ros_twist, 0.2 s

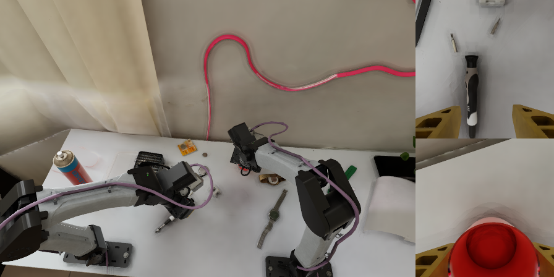R 350 -146 41, 40 -8 -91, -26 -97 -3, 55. L 153 61 89, 14 -29 -95, -65 -75 13, 42. Camera -95 -19 878, 53 2 -85, 8 -100 2

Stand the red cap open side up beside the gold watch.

right_twist: {linear: {x: -0.002, y: 0.000, z: 0.000}, angular: {x: 0.01, y: 0.02, z: 0.00}}
right_gripper: {position: 0.014}
left_twist: {linear: {x: -0.006, y: 0.012, z: -0.034}, angular: {x: 0.31, y: 0.04, z: -0.07}}
left_gripper: {position: 0.040}
